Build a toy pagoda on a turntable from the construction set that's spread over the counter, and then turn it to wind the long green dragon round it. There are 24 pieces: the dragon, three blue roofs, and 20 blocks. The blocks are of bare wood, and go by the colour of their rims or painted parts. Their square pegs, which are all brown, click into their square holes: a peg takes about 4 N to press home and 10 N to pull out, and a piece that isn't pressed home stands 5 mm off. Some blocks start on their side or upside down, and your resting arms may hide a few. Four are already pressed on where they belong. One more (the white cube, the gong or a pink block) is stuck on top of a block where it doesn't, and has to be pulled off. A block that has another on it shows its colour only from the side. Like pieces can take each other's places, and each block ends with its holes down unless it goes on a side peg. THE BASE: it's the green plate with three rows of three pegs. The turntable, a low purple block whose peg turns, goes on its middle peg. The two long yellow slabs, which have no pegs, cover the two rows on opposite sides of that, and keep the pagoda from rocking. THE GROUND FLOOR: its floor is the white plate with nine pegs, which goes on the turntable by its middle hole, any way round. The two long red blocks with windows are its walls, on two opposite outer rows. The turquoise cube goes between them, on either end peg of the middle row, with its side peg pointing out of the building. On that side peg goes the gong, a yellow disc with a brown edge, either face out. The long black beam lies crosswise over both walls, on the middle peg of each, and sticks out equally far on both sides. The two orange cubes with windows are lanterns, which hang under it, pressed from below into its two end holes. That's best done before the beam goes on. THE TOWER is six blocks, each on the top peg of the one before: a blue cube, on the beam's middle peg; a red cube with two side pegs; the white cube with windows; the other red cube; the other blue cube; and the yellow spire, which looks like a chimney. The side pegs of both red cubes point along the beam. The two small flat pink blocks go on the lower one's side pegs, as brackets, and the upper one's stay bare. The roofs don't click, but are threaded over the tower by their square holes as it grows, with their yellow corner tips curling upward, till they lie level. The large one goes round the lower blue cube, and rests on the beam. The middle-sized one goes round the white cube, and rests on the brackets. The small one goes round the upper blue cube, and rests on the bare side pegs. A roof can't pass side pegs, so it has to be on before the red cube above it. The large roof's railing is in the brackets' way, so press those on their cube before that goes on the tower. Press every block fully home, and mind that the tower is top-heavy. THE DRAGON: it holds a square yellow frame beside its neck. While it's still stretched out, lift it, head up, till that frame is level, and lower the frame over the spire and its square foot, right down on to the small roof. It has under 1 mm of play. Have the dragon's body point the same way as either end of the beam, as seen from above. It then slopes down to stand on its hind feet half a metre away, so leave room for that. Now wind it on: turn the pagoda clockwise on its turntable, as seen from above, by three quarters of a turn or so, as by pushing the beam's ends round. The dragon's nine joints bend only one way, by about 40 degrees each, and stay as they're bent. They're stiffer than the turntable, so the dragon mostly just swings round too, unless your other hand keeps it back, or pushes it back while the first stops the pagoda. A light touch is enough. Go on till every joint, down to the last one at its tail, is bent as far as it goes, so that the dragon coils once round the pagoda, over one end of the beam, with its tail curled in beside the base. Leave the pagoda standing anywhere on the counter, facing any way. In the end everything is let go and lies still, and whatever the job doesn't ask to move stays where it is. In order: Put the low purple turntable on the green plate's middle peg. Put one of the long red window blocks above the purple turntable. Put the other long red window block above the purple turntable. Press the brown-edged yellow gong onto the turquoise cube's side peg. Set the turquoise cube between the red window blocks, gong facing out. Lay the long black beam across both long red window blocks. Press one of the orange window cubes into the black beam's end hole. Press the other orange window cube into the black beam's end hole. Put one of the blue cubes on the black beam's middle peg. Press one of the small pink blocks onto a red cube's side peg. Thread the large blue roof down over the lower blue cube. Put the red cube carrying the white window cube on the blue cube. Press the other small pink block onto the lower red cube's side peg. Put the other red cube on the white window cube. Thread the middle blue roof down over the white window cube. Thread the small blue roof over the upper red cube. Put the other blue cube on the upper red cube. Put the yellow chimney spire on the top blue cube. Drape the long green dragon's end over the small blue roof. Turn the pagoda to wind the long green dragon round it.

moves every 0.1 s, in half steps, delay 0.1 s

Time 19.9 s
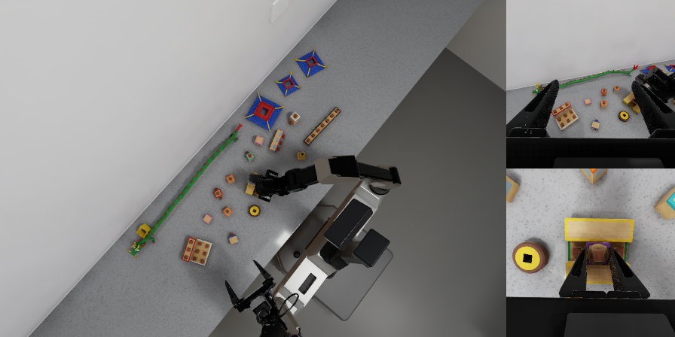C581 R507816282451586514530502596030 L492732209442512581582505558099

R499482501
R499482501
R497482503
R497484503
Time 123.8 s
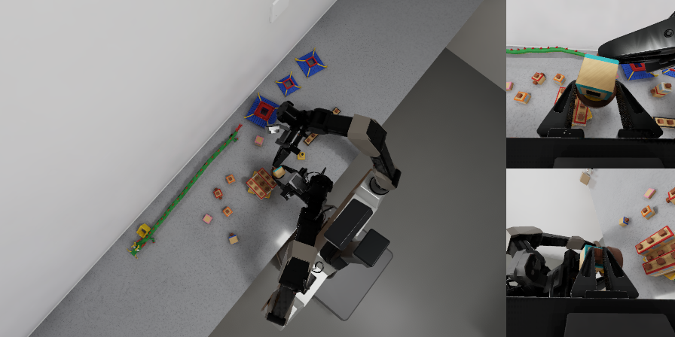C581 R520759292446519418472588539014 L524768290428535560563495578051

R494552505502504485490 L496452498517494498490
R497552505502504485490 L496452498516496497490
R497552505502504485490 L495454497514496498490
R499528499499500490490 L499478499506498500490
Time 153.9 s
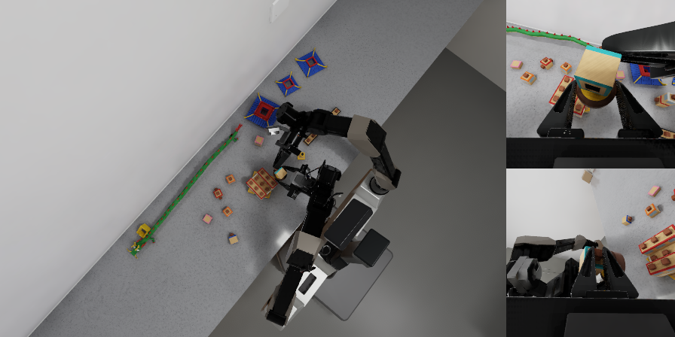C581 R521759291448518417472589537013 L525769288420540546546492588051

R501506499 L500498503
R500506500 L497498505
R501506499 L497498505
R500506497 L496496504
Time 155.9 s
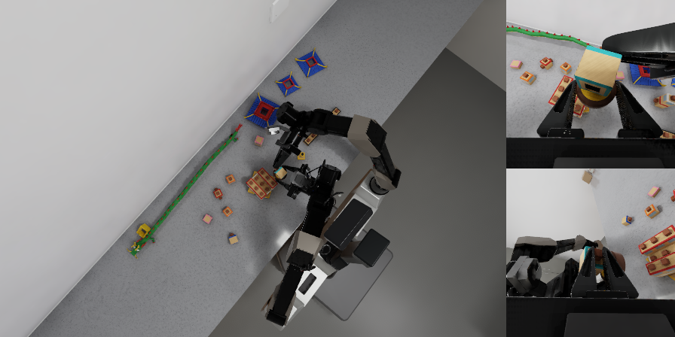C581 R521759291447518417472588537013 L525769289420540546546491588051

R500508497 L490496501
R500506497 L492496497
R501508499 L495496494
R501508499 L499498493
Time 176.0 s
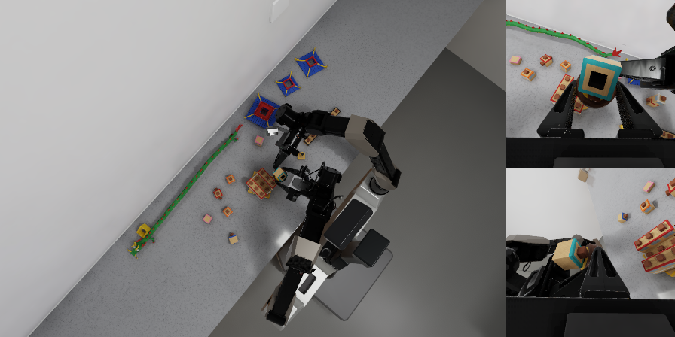C581 R521763292447521418476589538000 L525765286423544546545485588051

R503478495 L507534502489502499490
R503478497 L508536503490504498490
R503478497 L508538503489504499490
R503478497 L507538502489502499490
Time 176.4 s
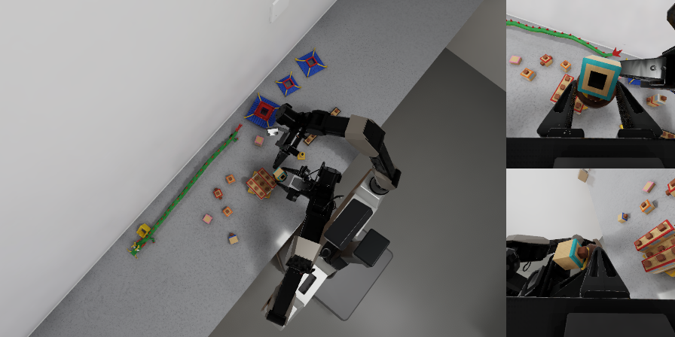C581 R521763292447521418476589538000 L525765286423544546545485588051

R503478495 L508534503489502499490
R503480495 L507536505489504499490
R504478496 L508540506490504498490
R504478496 L507538502489504499490
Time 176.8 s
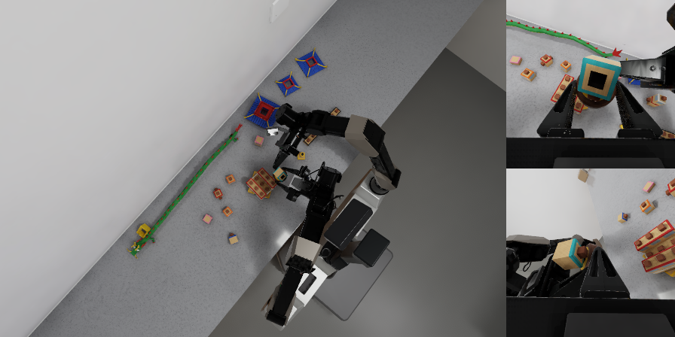C581 R521763292447521418476589538000 L525765286423544546545485588051

R503478497 L507532502490502501490
R503478497 L507532502490502498490
R502478496 L508536503490502498490
R503478495 L508538503489504499490
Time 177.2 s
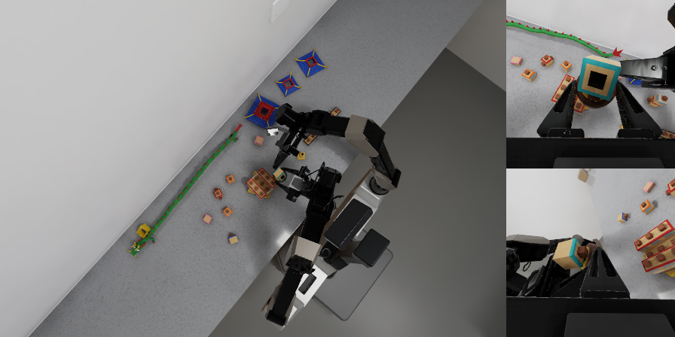C581 R521763292447521418476589538000 L525764286423544546545485588051

R504478496 L508540503489504499490
R504478496 L508538503489504499490
R503478497 L507534502490502498490
R503478497 L505532503490502498490
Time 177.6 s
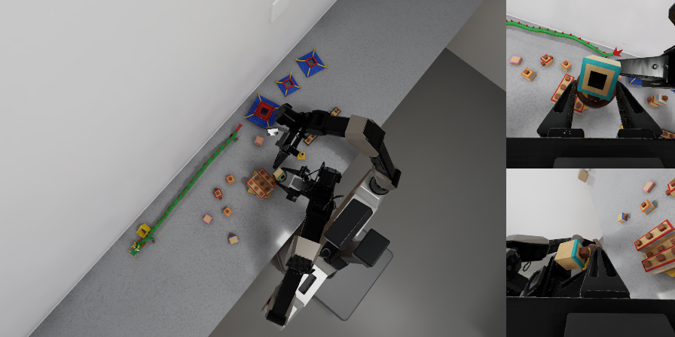C581 R521763292447521418476589538000 L525765286423544546545486588051

R502478496 L507534505489504499490
R503478495 L508536503489504499490
R504480496 L508538503489504499490
R503480497 L508538503489502499490
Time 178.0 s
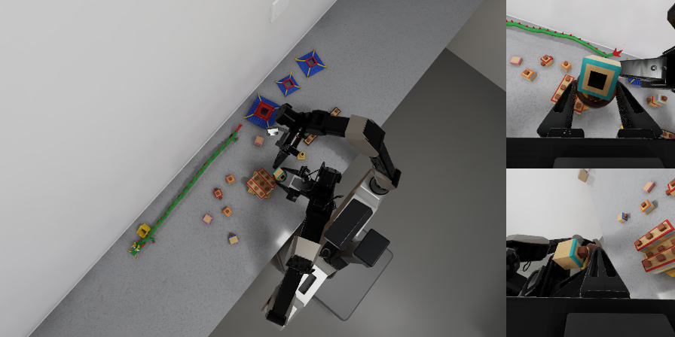C581 R521763292447521418476589538000 L525765286423544546545485588051

R503478497 L507534502490502498490
R503478495 L508536503490504498490
R503478495 L508538503489504499490
R503478497 L507536502489502499490
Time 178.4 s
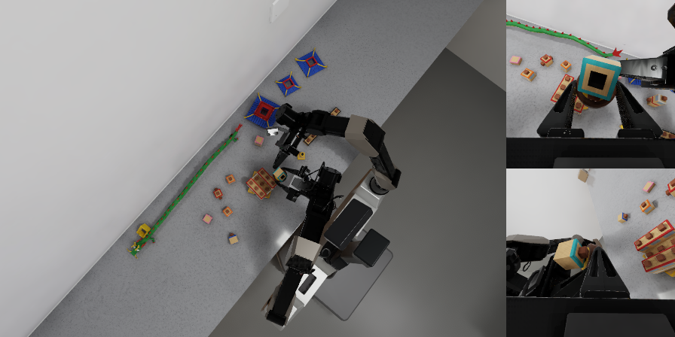C581 R521763292447521418476589538000 L525765286423544546545485588051

R503478497 L508534503489502499490
R504478496 L507536505490504498490
R503478495 L507540505490504498490
R503478495 L507538502489504499490
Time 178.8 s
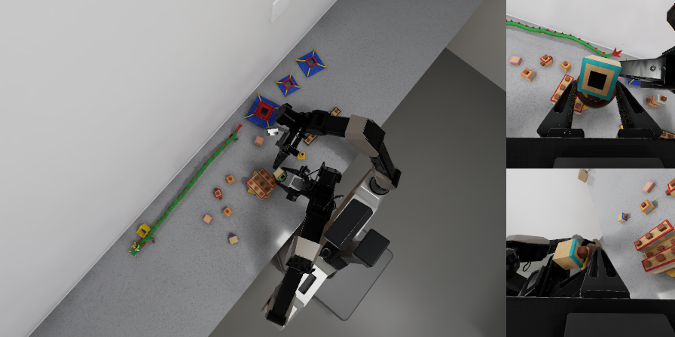C581 R521763292447521418476589538000 L525765286423544546545485588051

R503478497 L507532502489502499490
R503478497 L507532502490502498490
R503478497 L510536505490504498490
R503480495 L508538503489504499490
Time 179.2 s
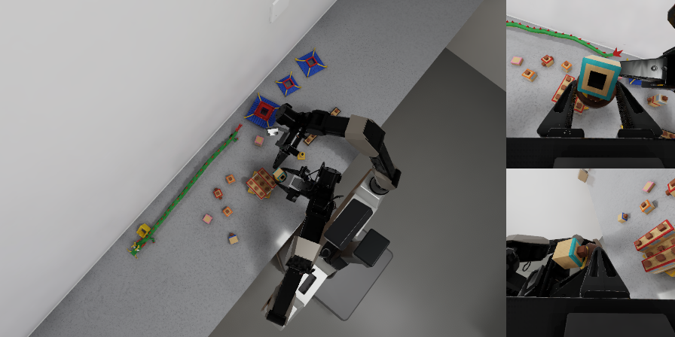C581 R521763292447521418476589538000 L525765286423544546545485588051

R503480495 L507536502489502499490
R504478496 L507534505490502498490
R504478496 L508536506490504498490
R503478497 L508538503489504499490
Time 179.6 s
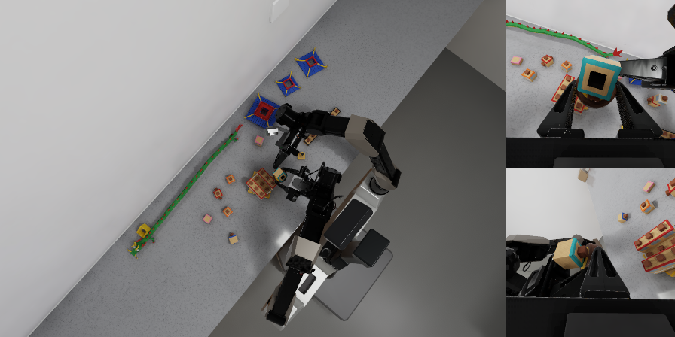C581 R521763292447521418476589538000 L525764286423544546545485588051

R502478496 L507538502489504499490
R502478496 L507534502489502499490
R504478496 L507534502490502498490
R504478496 L510536505490504498490
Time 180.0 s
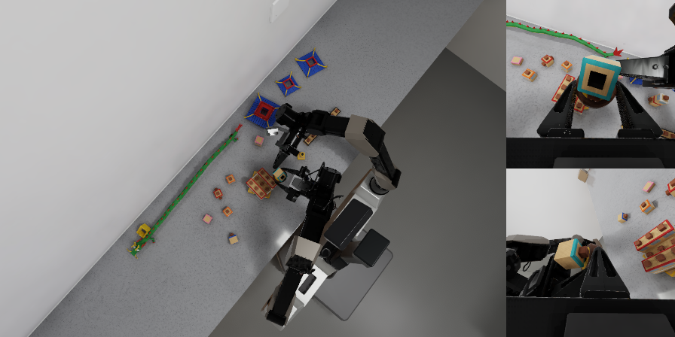C581 R521763292447521418476589538000 L525764286423544546545485588051

R503478497 L508536503489504499490
R502478496 L507534502489502499490
R503478495 L507534502490502498490
R504480496 L507536505490504498490
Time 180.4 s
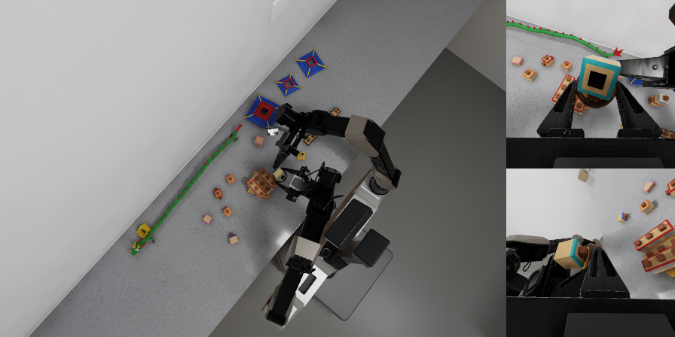C581 R521763292447521418476589538000 L525764286423544546545486588051

R504478496 L507538505489504499490
R504478496 L507536502489502499490
R502478496 L507534502490502498490
R502478496 L510536505490504498490
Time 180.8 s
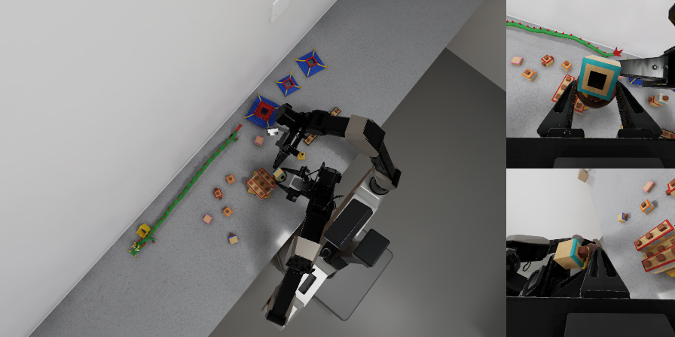C581 R521763292447521418476589538000 L525764286423544546545486588051

R503478497 L508538503489504499490
R504478496 L508536503489504499490
R504478496 L507534502489502499490
R503478495 L505534503490502498490
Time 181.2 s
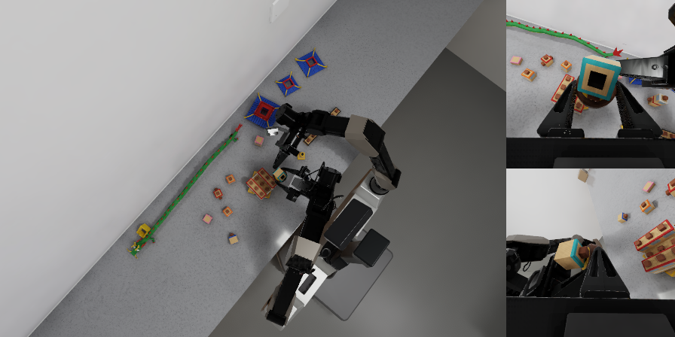C581 R521763292447521418476589538000 L525765286423544546545486588051

R502478496 L507536505490504498490
R503478497 L508538503490504498490
R504478496 L507536502489502499490
R504478496 L507532502490502498490
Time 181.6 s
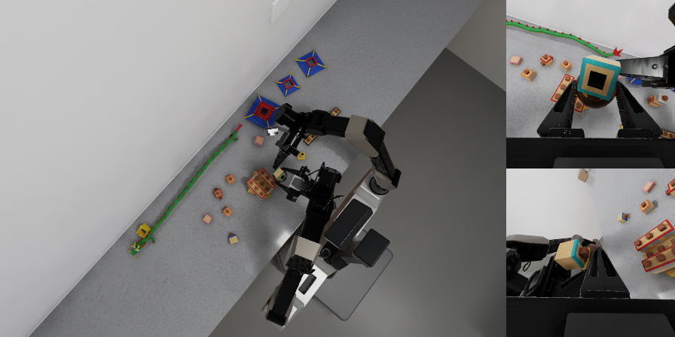C581 R521763292447521418476589538000 L525765286423544546545486588051

R502478496 L510536505490504498490
R502478496 L508538503489504499490
R503478497 L507536502489502499490
R504478496 L507534505490502498490
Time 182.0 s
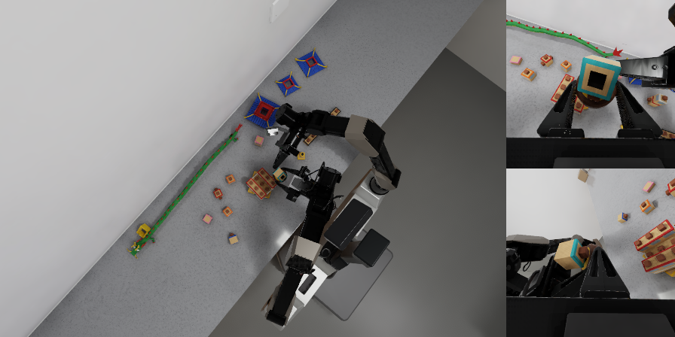C581 R521763292447521418476589538000 L525765286423544546545486588051

R504478496 L508536506490504498490
R503478495 L508538503489504499490
R502478496 L507538502489504499490
R503478497 L507536502489502499490
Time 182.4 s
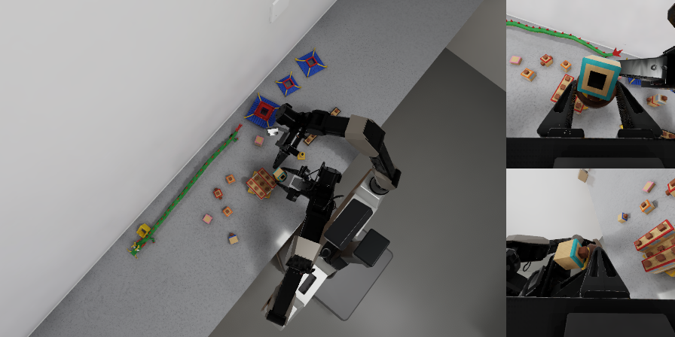C581 R521763292447521418476589538000 L525765286423544547545485588051

R504478496 L507534502489502499490
R504480496 L510536505490504498490
R502478496 L508540503489504499490
R502478496 L507538502489502499490
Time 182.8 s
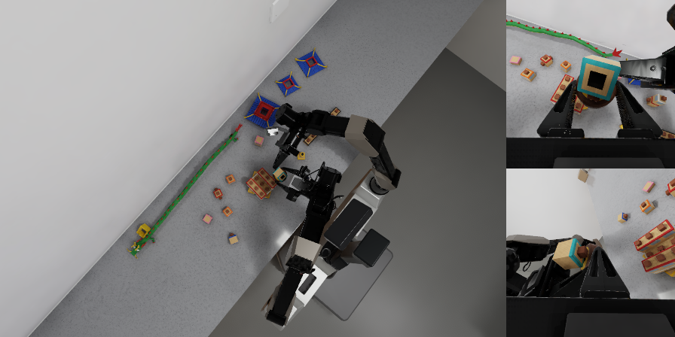C581 R521763292447521418476589538000 L525765286423544546545485588051

R504478496 L507534502490502498490
R504478496 L507536505490504498490
R503478497 L507536505489504499490
R502478496 L507534502489504499490
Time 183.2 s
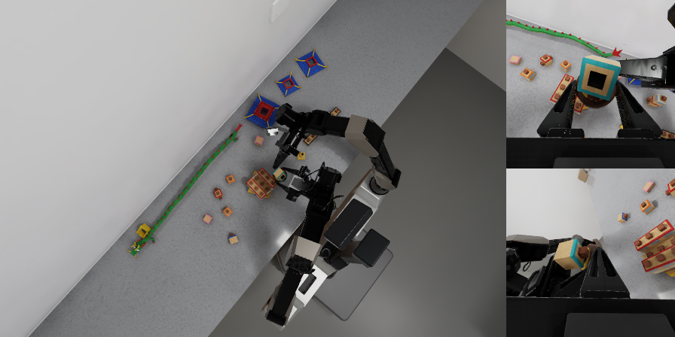C581 R521763292447521418476589538000 L525765286423544546545485588051

R503478495 L508536503489502499490
R504478496 L507534502489502499490
R504478496 L508536503490504498490
R503478497 L508540503489504499490
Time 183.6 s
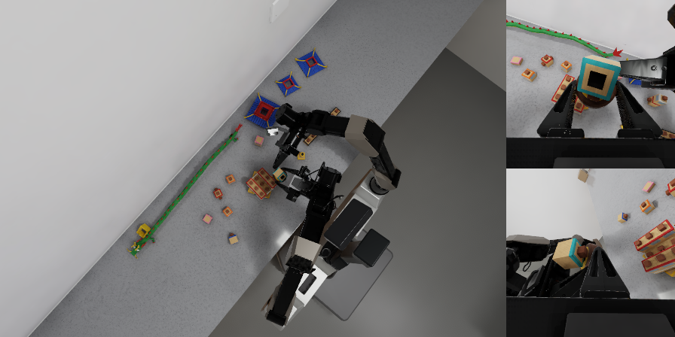C581 R521763292447521418476589538000 L525764286423544546545485588051

R502478496 L507536502489504499490
R503478495 L508534503489502499490
R504478496 L508532503490502498490
R504478496 L508536506490504498490
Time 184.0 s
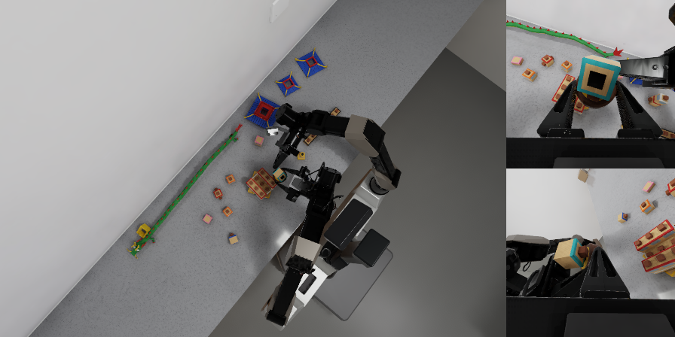C581 R521763292447521418476589538000 L525764286423544546545485588051

R503478497 L507540505489504499490
R502478496 L507538502489502499490
R502478496 L507534502490502498490
R504478496 L508536503490504498490
